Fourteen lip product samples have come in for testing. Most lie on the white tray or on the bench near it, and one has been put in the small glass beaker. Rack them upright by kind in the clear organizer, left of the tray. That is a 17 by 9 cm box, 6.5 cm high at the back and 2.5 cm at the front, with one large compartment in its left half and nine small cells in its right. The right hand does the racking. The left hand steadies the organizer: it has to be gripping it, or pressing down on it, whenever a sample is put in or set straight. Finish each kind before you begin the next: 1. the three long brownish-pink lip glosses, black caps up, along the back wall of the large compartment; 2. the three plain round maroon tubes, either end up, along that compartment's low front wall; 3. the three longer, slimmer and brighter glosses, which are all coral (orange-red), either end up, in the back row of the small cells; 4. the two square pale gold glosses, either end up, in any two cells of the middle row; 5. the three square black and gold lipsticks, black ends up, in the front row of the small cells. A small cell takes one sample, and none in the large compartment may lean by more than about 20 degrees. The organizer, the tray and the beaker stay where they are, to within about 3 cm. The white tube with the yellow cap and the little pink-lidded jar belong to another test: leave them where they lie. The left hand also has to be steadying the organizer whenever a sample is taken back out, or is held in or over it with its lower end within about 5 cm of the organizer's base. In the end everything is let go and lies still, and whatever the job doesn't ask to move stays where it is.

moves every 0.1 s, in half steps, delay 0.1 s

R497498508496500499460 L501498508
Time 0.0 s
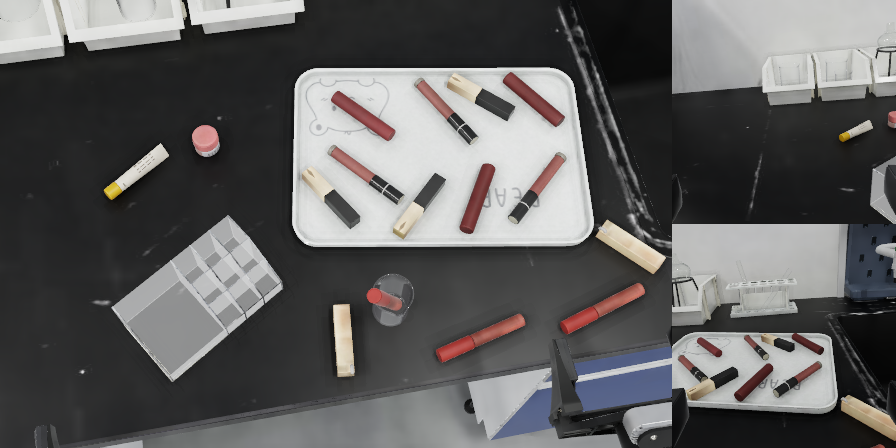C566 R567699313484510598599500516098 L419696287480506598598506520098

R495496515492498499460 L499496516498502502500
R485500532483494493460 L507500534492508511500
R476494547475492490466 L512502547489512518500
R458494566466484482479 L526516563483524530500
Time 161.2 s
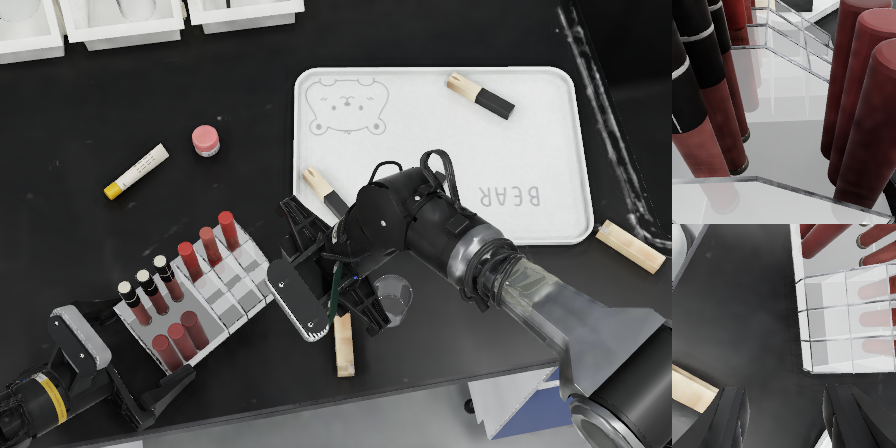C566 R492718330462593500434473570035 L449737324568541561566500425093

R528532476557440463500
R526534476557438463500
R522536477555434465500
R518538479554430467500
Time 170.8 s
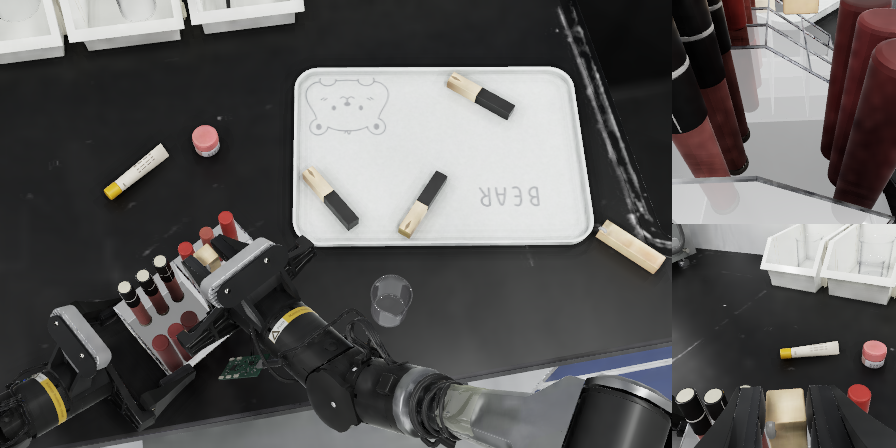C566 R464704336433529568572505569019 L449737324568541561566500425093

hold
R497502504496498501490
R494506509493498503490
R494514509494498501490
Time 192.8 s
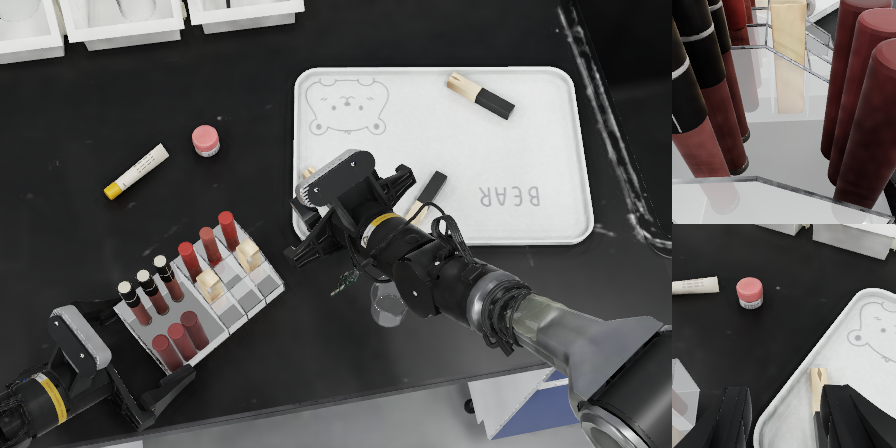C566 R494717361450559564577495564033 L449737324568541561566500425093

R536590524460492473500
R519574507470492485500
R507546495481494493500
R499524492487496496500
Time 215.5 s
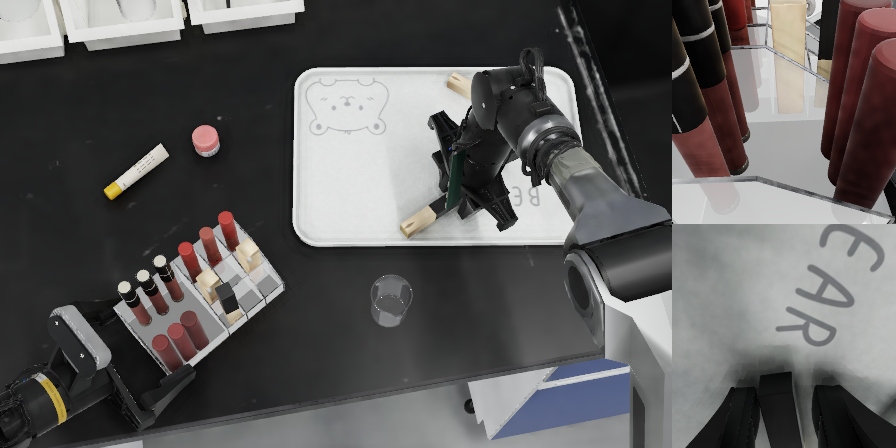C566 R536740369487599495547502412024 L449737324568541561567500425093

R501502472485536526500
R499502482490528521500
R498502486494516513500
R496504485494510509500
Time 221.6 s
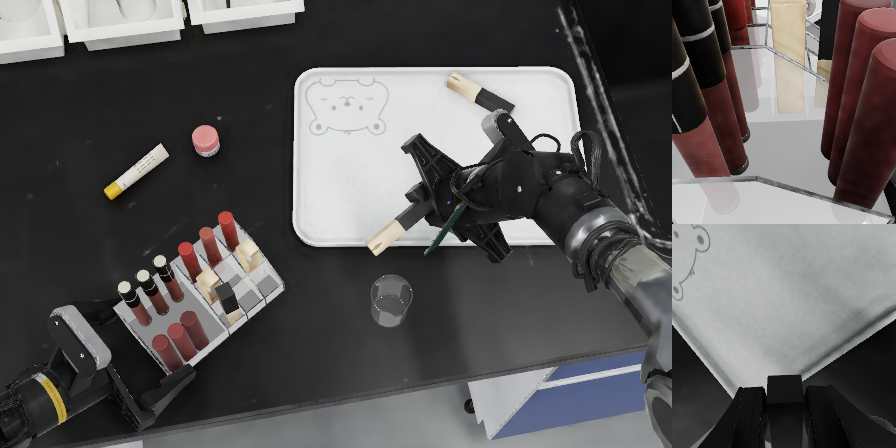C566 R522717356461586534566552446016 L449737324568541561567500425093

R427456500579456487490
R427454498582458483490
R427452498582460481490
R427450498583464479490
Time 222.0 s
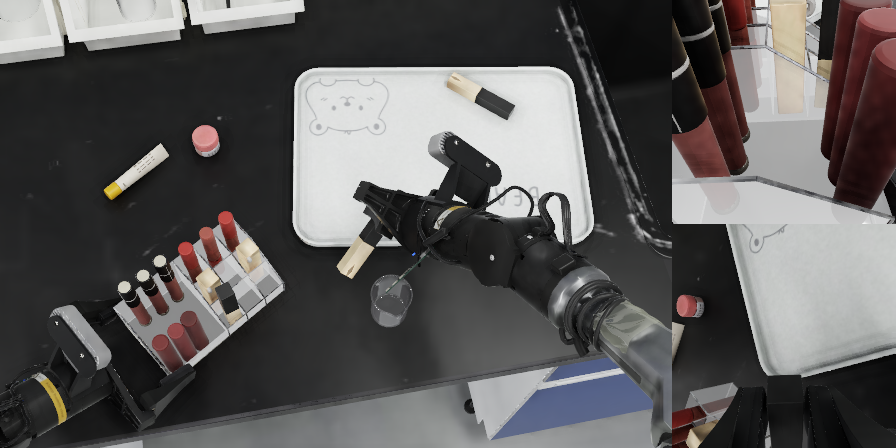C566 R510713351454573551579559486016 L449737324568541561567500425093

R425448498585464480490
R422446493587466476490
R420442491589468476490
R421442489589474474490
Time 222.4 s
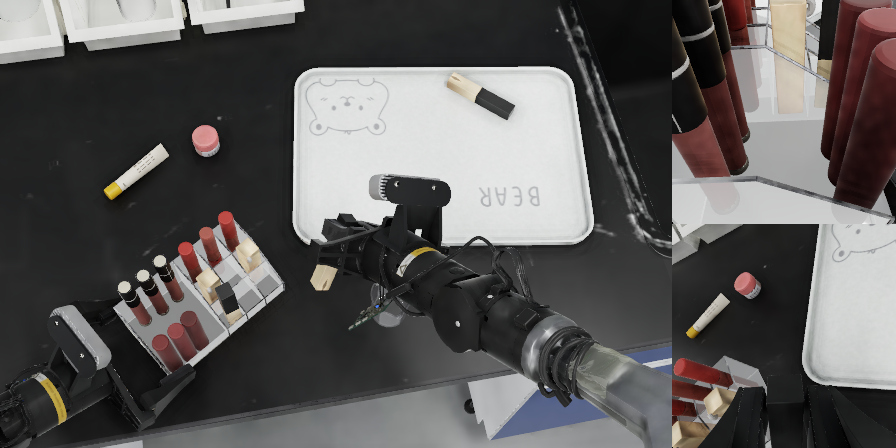C566 R499709345447557563584548527016 L449737324568541561566500425093

R421444487589478474490
R425452487583482475490
R433456489576486480490
R446460495561492486490
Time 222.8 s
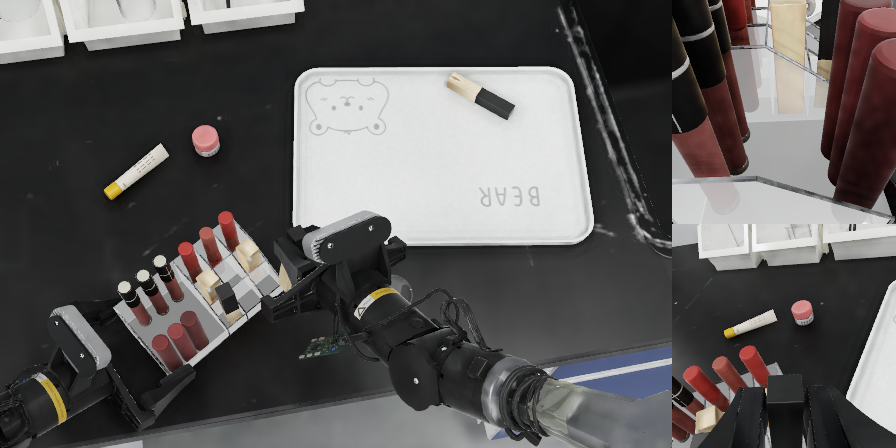C566 R487705340442539572581521554016 L449737324568541561566500425093

R456462499550496492490
R471464505537500498490
R480460513530502503490
R483460515525502506490
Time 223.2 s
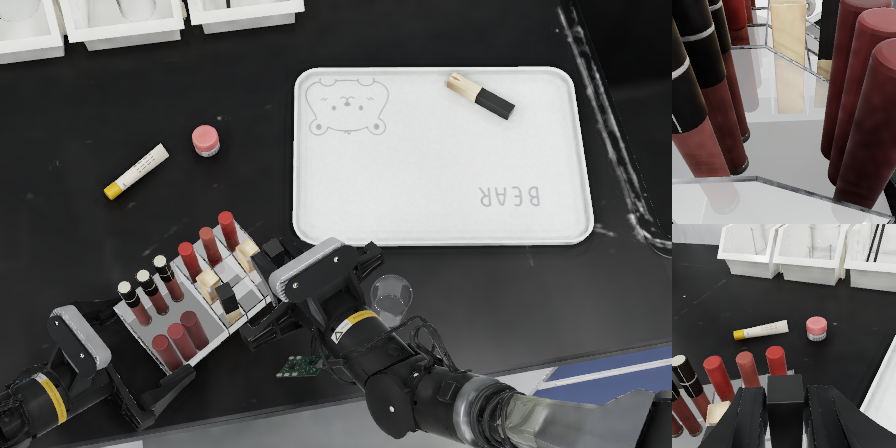C566 R482705337441533574579506561016 L449737324568541561566500425093

R485460518525502506490
R485460518523502508490
R485460516523502508490
R487464514521502506490
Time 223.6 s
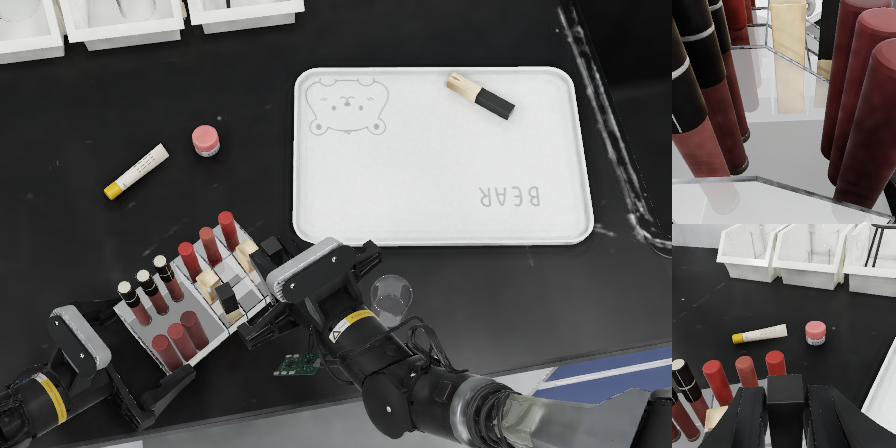C566 R481704337441531575580505560016 L449737324568541561566500425093

R492468511517502505490
R499476508513502504490
R501484506508502503490
R502492502
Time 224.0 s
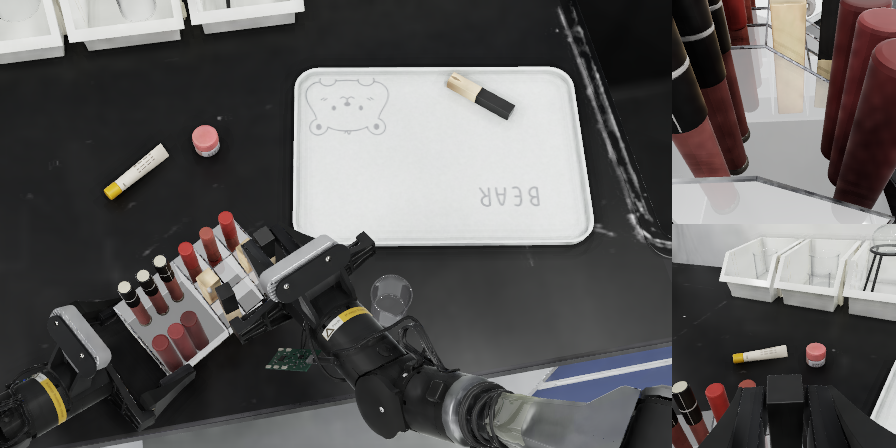C566 R480701339441525577580502561016 L449737324568541561566500425093

hold
hold
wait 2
R497514504498500498490
R493526505497498493490
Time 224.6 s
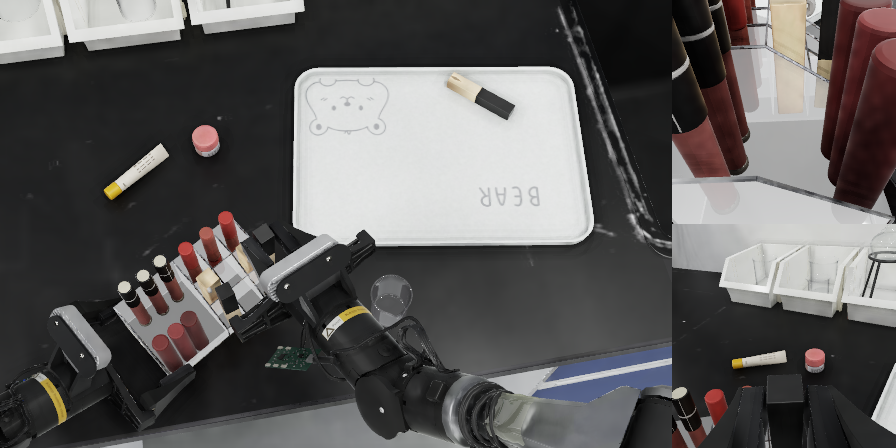C566 R480700339441523577580501560016 L449737324568541561566500425093

R488542508496498489490
R486550510494498487490
R492548509495498491490
R497542506497498495490
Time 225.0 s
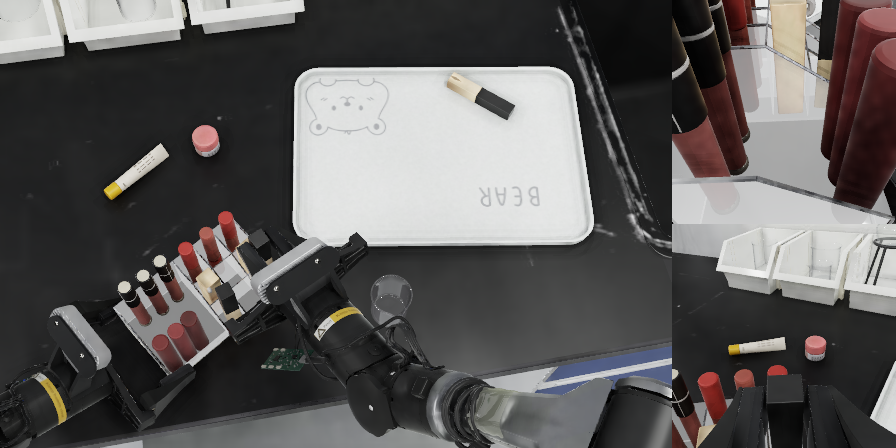C566 R478707340442527577579498561016 L449737324568541561566500425093

R502526502
R506512503
R510504504
R510502504
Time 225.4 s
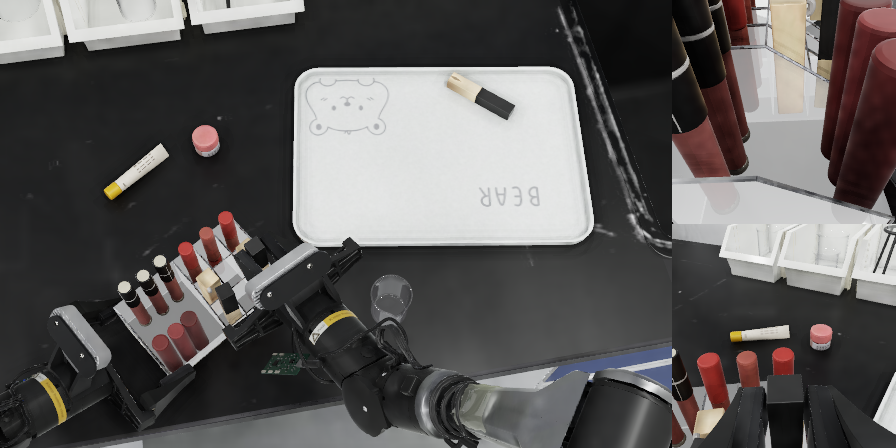C566 R477710340441529575578497562016 L449737324568541561566500425093

R510504504
R510504504
R506502503
hold
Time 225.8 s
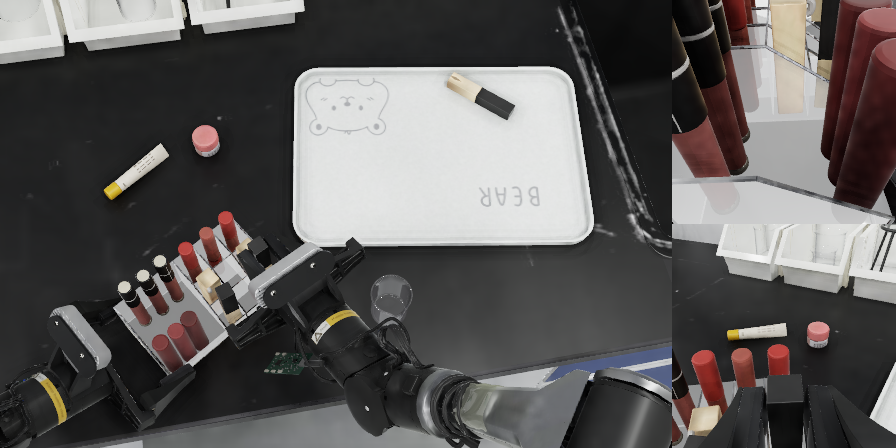C566 R478711340441529576579497562016 L449737324568541561566500425093

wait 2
R498506502498500498490
R496516501
R491526507497500495490
R486532510497502493490
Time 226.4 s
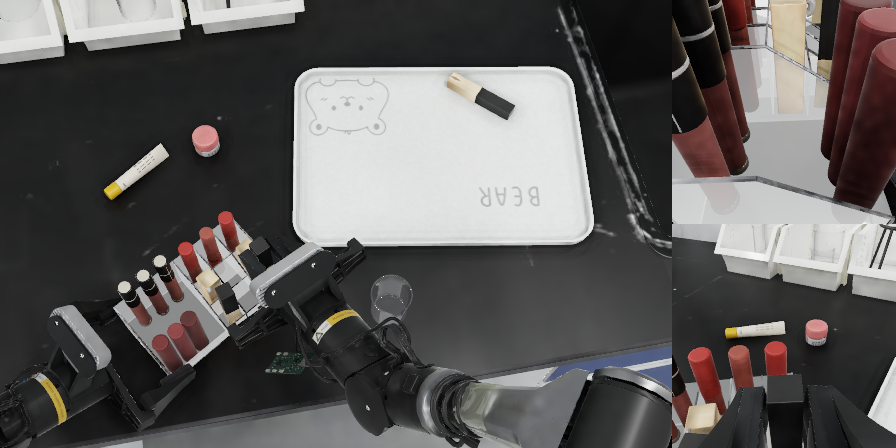C566 R478712340442530576579497562016 L449737324568541561566500425093

R487534508
R491534505
R498530500500500502490
R499526494501500506490
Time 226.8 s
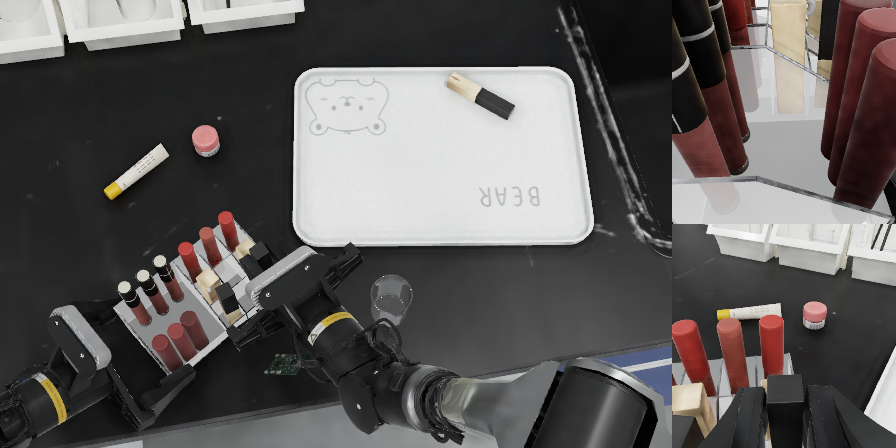C566 R477719342444533576579495561016 L449737324568541561566500425093

R501522492503498507490
R501520492503498507490
R499514494
R497506495
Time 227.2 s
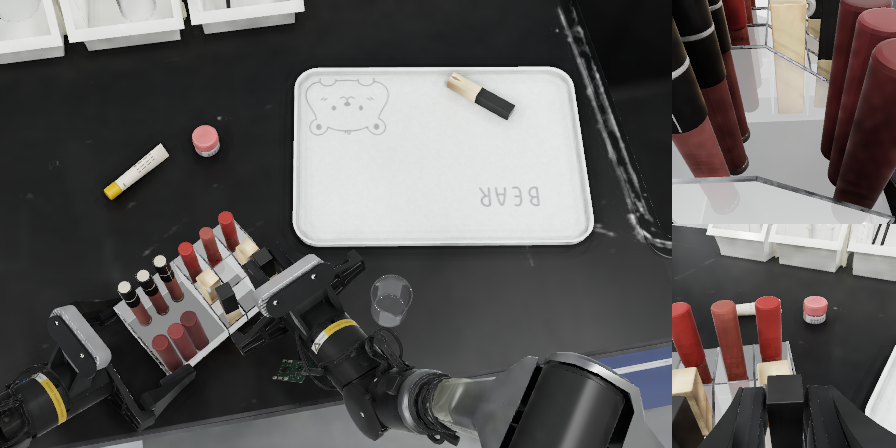C566 R478722341443530576579497561016 L449737324568541561566500425093

R497502495
R499502496
R499502496
R499502496
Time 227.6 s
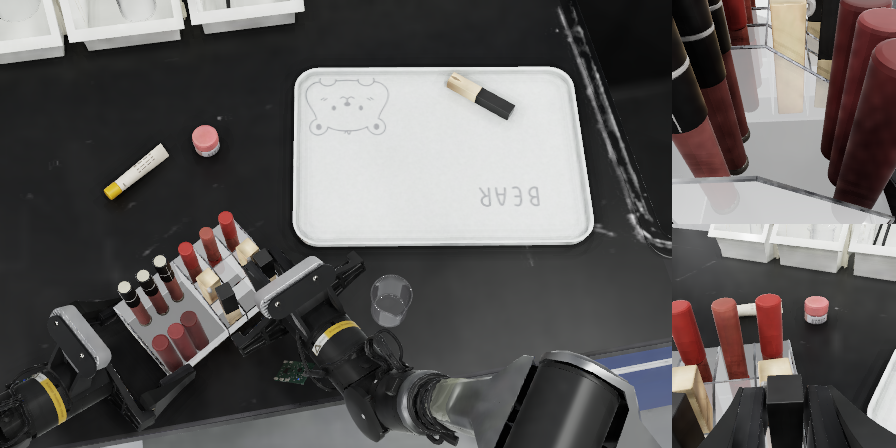C566 R478722341442529576579498561016 L449737324568541561566500425093

R499502496
R499502496
hold
hold
hold
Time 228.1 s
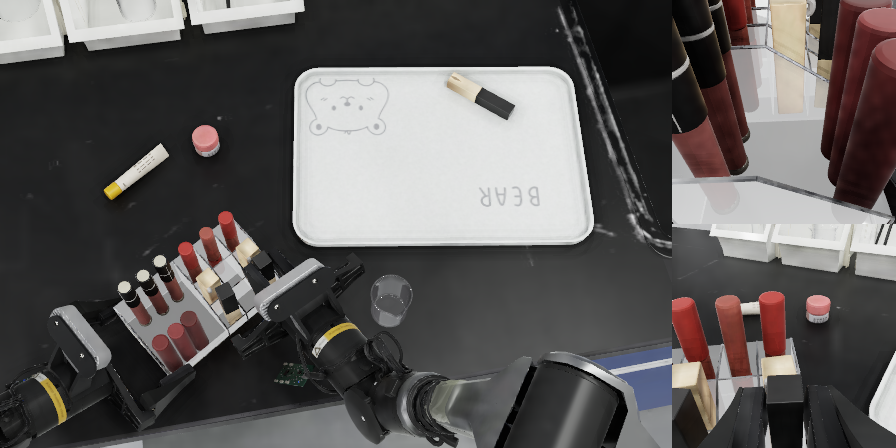C566 R478722341442529576579498561016 L449737324568541561566500425093

hold
R500500500500502500514
R500498500500502500510
R500498500500502500507
hold
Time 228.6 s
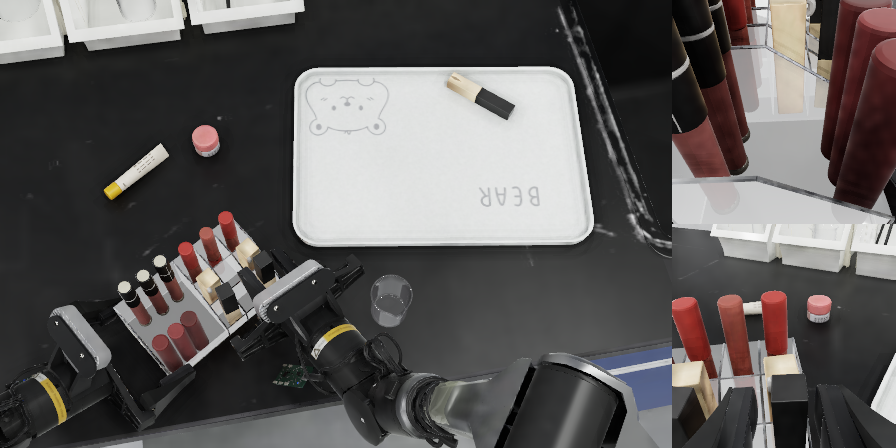C566 R478723340442529576579498561026 L449737324568541561566500425093

hold
hold
R505486495
R511474486500498498500
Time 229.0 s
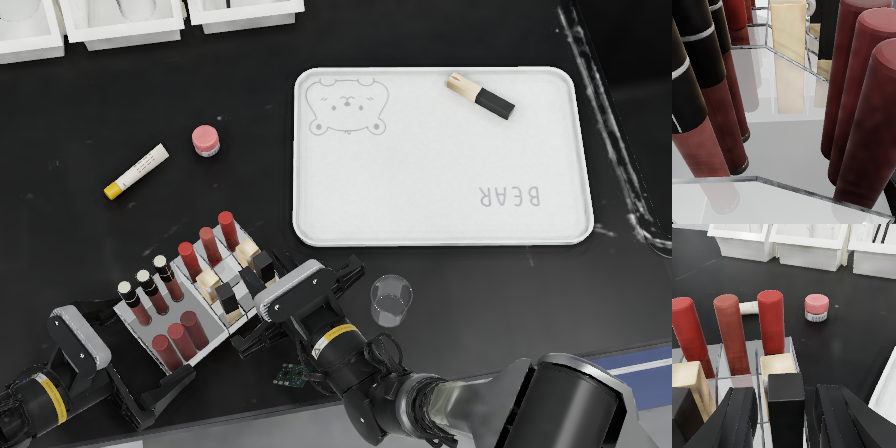C566 R478723341443529576580498561026 L449737324568541561566500425093

R515462480
R520456479
R530464493495500493500
R539474507492502488500
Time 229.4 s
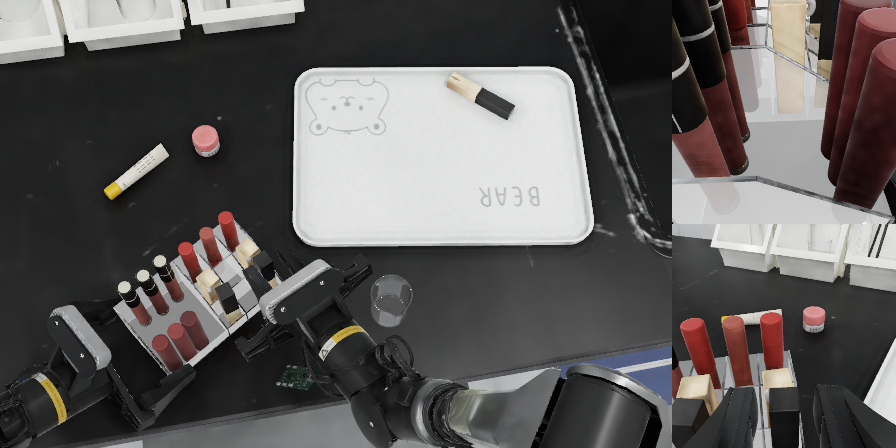C566 R480716339442528577579497561026 L449737324568541561566500425093

R552486527491504482500
R562492541489506480500
R576496555486506475507
R586498565482506473507
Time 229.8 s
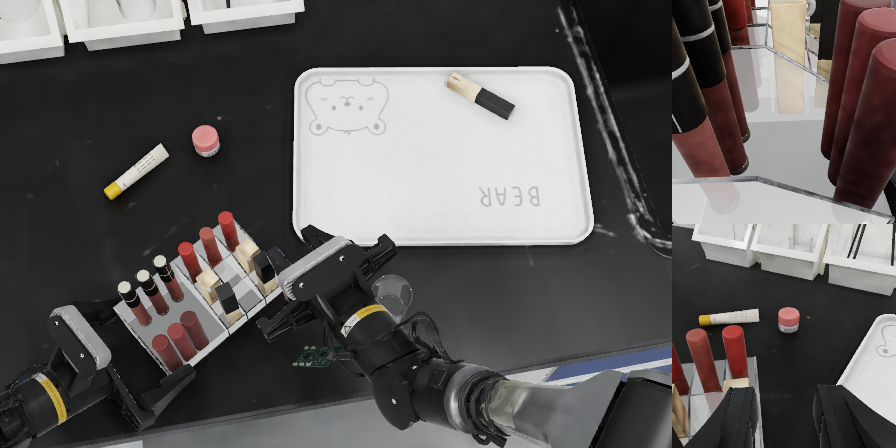C566 R488712343447535577581493559028 L449737324568541561566500425093

R602504580477506468500
R612504594475504467500
R619508599471500469500
R621512599468496472500
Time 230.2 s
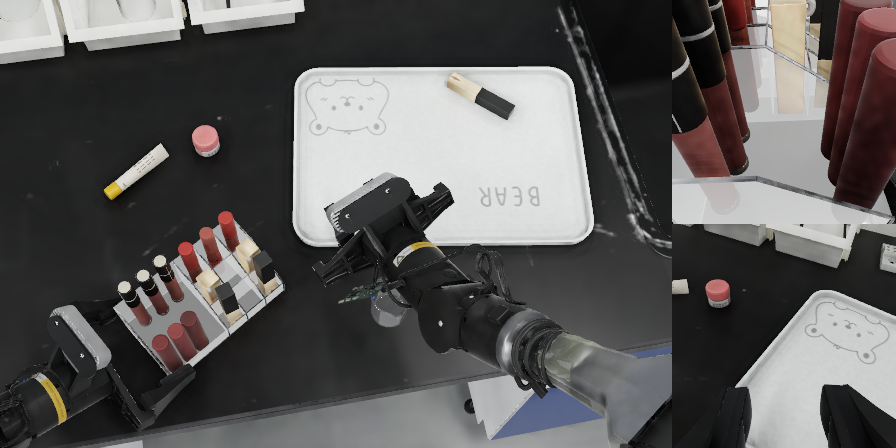C566 R506712358458551575582487555032 L449737324568541561566500425093

R613518590470490475500
R577520560477488482500
R575528559474484487500
R583532571471478493500
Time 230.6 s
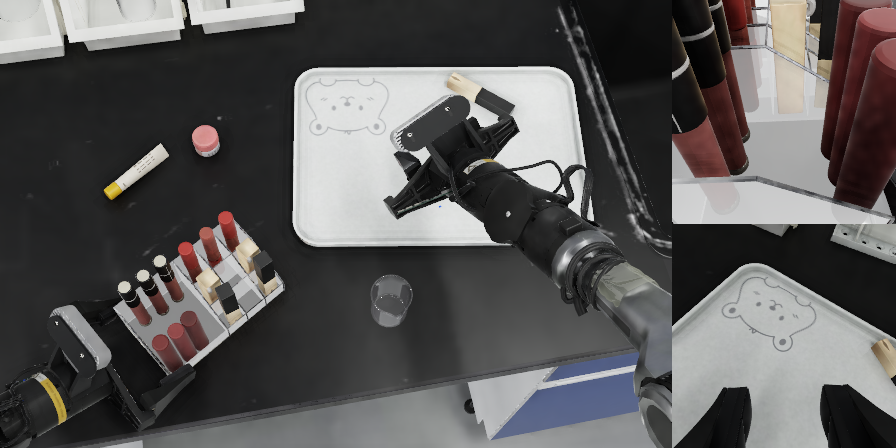C566 R524712374465564568579482558032 L449737324568541561566500425093

R601534588468472495500
R605540589474464498500
R598540583477458502500
R578540566483456505500
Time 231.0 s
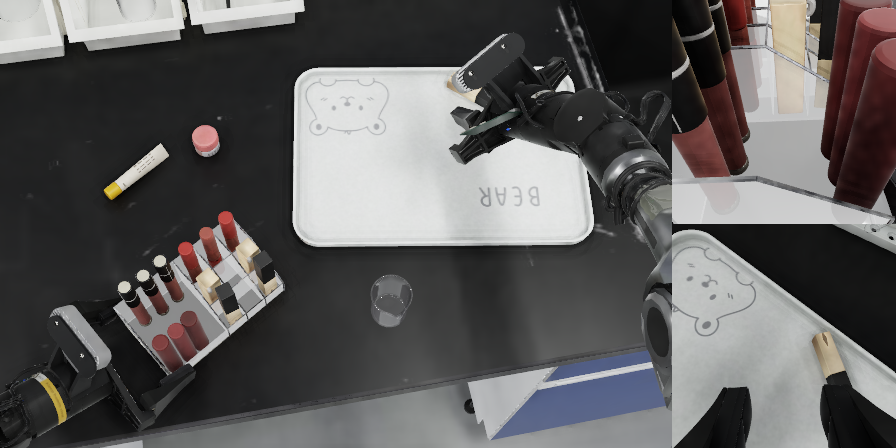C566 R542717392462572557572484568032 L449737324568541561566500425093

R558536550488456510500
R529528523490464512500
R506520503492472513500
R484502485491480515500
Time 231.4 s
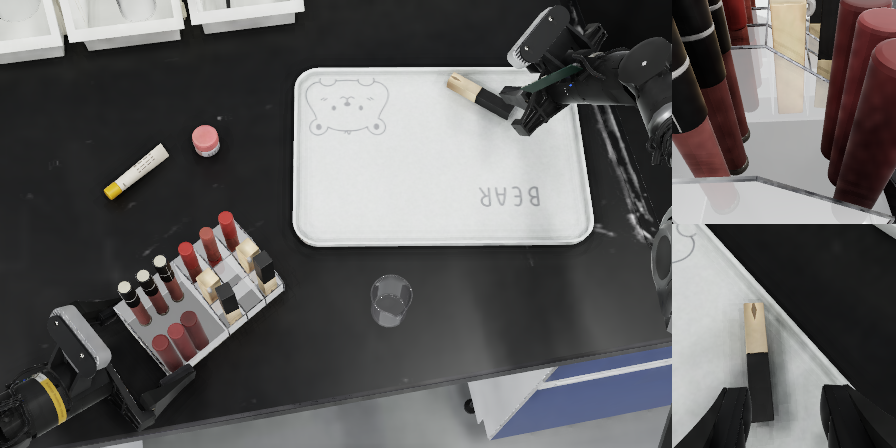C566 R557727404455575548559484579032 L449737324568541561566500425093

R473486479493486517500
R471474477493490517500
R471472477493490517500
R472472475491490517500
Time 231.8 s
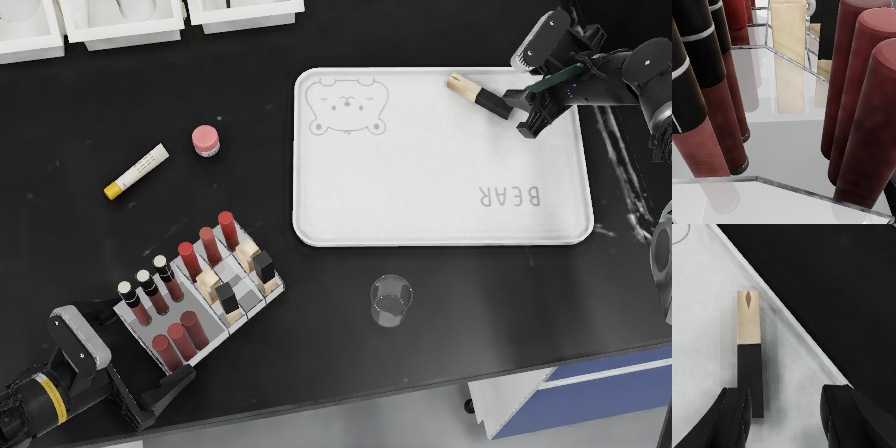C566 R558729405454575547556484581032 L449737324568541561566500425093

R472472475491490519500
R476476476491492515500
R481482481494494511500
R489486484497494508500
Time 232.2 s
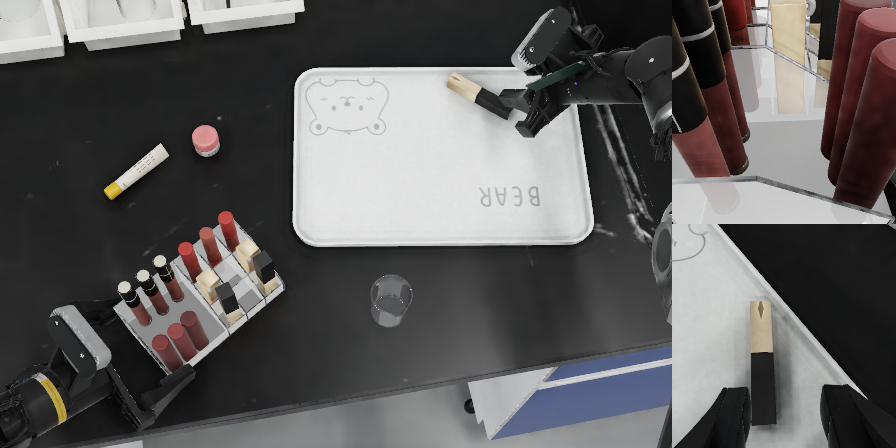C566 R556728404450574545556488582032 L449737324568541561566500425093

R492490488497496504500
R495496491
R499502496
R498504498
